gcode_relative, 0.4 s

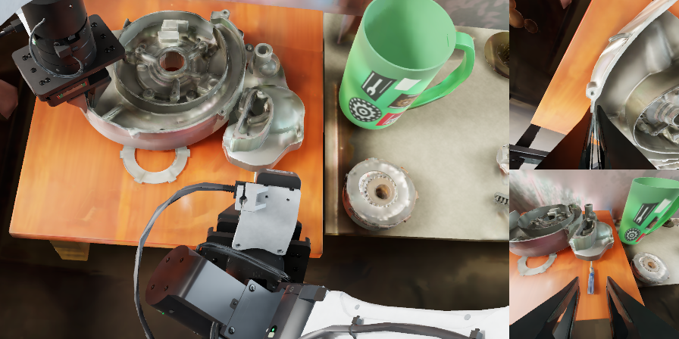R 225 -76 49, 86 -12 -50, -13 -99 1, 38. L 363 121 41, -8 -4 -100, 55 -84 -1, 7. Camera -5 3 697, 39 -11 -91, -4 -99 10

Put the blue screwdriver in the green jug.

T1 G91 G1 X0.0 Y0.0 Z0.0 A0.0 B0.0 C0.0 S37.4
T2 G91 G1 X3.0 Y-2.4 Z16.6 A3.6 B2.9 C0.3 S0.0
